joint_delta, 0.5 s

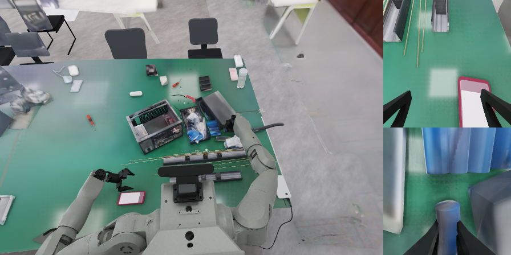R joints -53 -32 61 43 21 3 60, 760 -346 31, 20 13 -97, 97 9 21, 19. L joints -27 63 5 -103 20 -7 72, 360 363 126, -2 -76 -64, -100 2 2, 89. Camera -99 -12 1382, 56 -3 -83, -8 -100 -2

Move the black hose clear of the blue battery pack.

R492512505458507527485490 L649470389491472582498501
